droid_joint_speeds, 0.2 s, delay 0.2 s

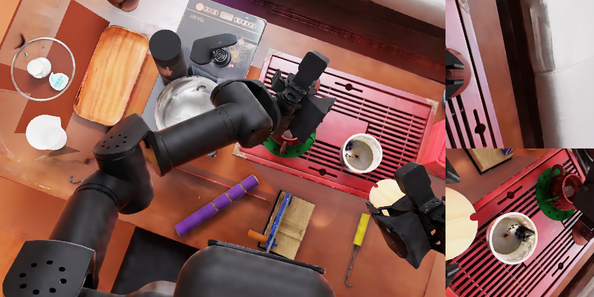R joints -59 -88 106 -126 -62 24 -3, 302 -288 159, 35 35 -87, 71 -71 0, 85. L joints -39 6 -70 -62 64 27 33, 537 -86 89, 64 -28 -72, -40 -92 0, 11. Camera 156 37 1252, 15 3 -99, 21 -98 0

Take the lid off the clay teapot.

[0.00, 0.00, 0.00, 0.00, 0.00, 0.00, 0.00, 0.31, 0.00, -0.01, -0.01, 0.04, -0.01, -0.02, -0.02, 1.00]
